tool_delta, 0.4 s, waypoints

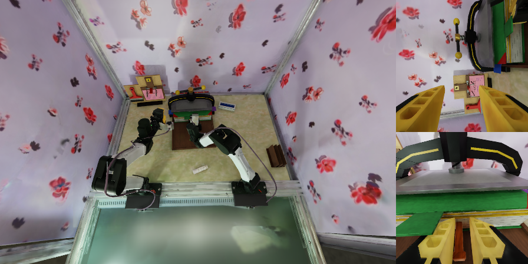R -28 902 632, -4 22 97, 100 0 4, 22. L -204 737 555, 35 12 93, -4 99 -12, 55. Camera 963, 0 86 50, 100 0 0

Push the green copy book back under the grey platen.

R490498507501497497499 L500500500500500500502
